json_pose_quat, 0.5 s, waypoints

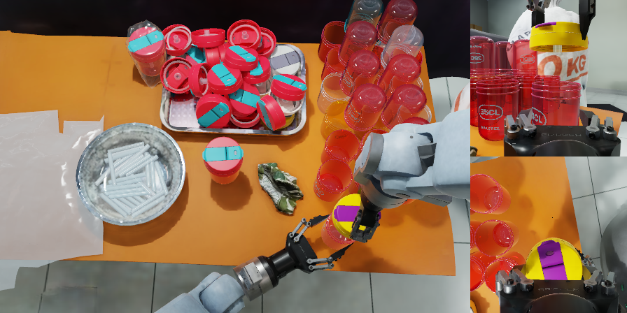R 357 -235 169, 0 1 -100, -96 27 0, 82. L 356 -227 62, 47 -88 0, -88 -47 0, 72. Camera 115 2 1086, 37 0 -93, -1 -100 0
{"right": {"position": [0.357, -0.235, 0.169], "rotation": [0.005, -0.605, 0.796, 0.005], "gripper": 0.082}, "left": {"position": [0.356, -0.227, 0.062], "rotation": [0.362, 0.608, -0.364, 0.606], "gripper": 0.072}}

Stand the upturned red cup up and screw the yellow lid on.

{"right": {"position": [0.356, -0.227, 0.152], "rotation": [0.001, -0.606, 0.795, 0.005], "gripper": 0.072}, "left": {"position": [0.355, -0.229, 0.058], "rotation": [0.364, 0.606, -0.364, 0.607], "gripper": 0.061}}
